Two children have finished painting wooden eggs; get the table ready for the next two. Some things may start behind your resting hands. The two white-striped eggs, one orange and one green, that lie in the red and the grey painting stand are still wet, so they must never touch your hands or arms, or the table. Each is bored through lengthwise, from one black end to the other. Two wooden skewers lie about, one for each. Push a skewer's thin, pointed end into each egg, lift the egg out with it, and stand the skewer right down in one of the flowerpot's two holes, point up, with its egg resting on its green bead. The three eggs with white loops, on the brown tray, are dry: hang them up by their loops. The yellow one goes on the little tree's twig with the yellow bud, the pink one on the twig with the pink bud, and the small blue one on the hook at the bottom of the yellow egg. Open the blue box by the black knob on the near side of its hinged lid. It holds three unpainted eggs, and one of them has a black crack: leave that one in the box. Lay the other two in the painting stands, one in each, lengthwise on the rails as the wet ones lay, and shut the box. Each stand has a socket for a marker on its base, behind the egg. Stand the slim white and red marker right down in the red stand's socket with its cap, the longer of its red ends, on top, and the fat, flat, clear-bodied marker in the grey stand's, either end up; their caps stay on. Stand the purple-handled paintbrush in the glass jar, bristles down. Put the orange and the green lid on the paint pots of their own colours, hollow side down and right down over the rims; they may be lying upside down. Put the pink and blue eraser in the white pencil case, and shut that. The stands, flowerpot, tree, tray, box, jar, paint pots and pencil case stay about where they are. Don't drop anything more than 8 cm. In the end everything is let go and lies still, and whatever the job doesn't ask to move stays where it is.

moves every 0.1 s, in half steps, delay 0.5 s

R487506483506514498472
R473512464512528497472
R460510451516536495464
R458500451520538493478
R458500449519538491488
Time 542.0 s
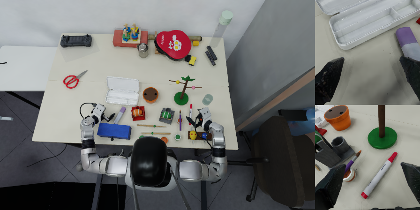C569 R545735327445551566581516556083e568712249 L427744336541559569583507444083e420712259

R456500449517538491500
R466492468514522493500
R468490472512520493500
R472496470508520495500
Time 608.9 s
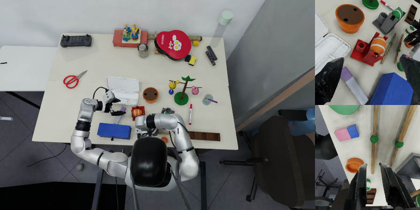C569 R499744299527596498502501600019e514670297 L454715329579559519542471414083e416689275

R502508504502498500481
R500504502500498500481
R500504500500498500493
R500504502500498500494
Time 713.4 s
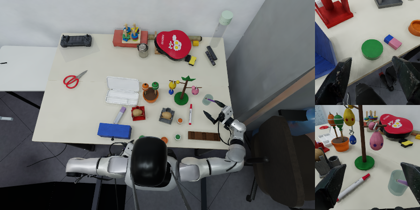C569 R564715332434519572574501568082e577684261 L474743286543552573586500449060e413693255

L502496504
hold
hold
hold
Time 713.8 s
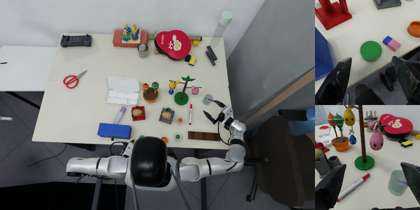C569 R564715332434519572574501568082e577684261 L475743286543552573586500449060e413694255

hold
L505510510
L512522521
L514534527
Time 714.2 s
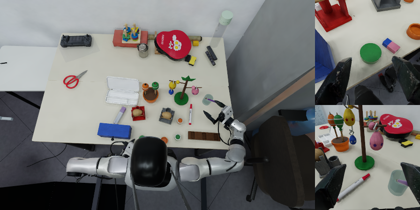C569 R564715332434519572574501568082e577684261 L475742287544552574586500449060e413694255

L514538525
L509532519
L505526516
L501518512
L503512510
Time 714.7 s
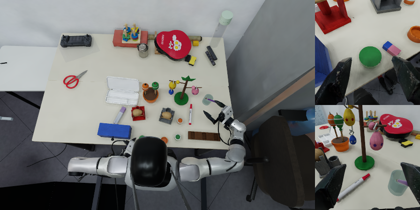C569 R564715332434519572574501568082e577684261 L477743289545550574586499449060e413696256

L500508506502500502460
L500504502502500502460
L498502502502500502460
L500502502502502500460
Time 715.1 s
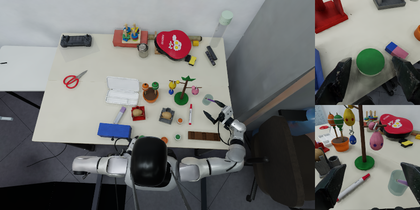C569 R564715332434519572574501568082e577684261 L479748293544551574586499449060e415702257

L500502500500502500460
L498502502500500500460
L498486500
L498472500
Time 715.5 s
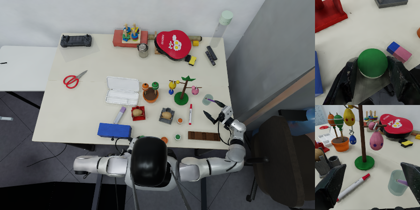C569 R564715332434519572574501568082e577684261 L479749293544551574586500449042e415703257

L502458500
L504454502
L504468502
L504482500
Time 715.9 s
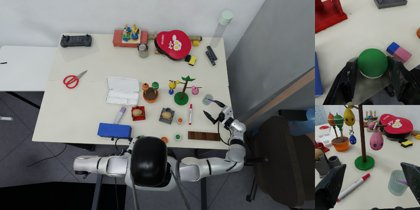C569 R564715332434519572574501568082e577684261 L479749293544551574586500448042e415702257

L502494500
L502496500
L502496502
L502496502
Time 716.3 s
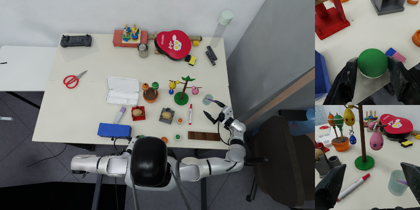C569 R564715332434519572574501568082e577684261 L479743293544551573586500448042e414699258

hold
hold
hold
L524496500504514498490
L548494501506528494490
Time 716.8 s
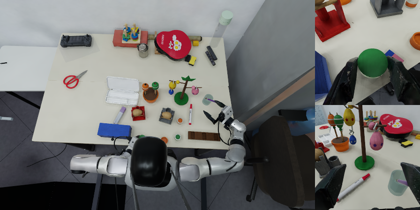C569 R564715332434519572574501568082e577684261 L479742293544551573586500448041e414698258

L564494499505538492490
L564498497504540494490
L562500498504540496490
L562500498504540496490
L560500500504540496490
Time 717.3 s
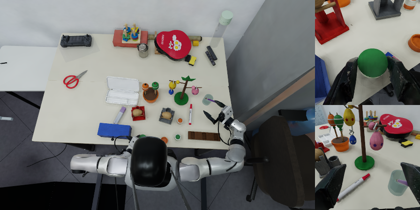C569 R564715332434519572574501568082e577684261 L482741294548549572584499445041e414699259

L558500500502540494490
L556500502502540494490
L556500502504538494490
L554500504506538496490
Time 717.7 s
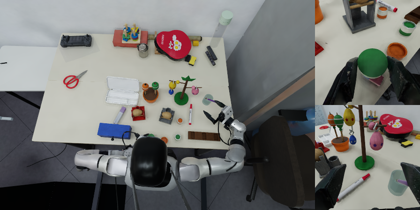C569 R564715332434519572574501568082e577684261 L493739294567544560568498426041e416703264

L553500506506538496490
L533500508504524498490
L529500508502520498490
L529498508502522498490
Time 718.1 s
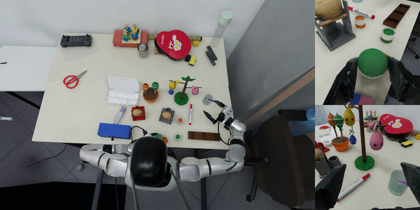C569 R564715332434519572574501568082e577684261 L504738293582539542547497412041e420706271

L535494510504524496490
L521498511504514498490
L517496511504510498490
L517494511504510496490
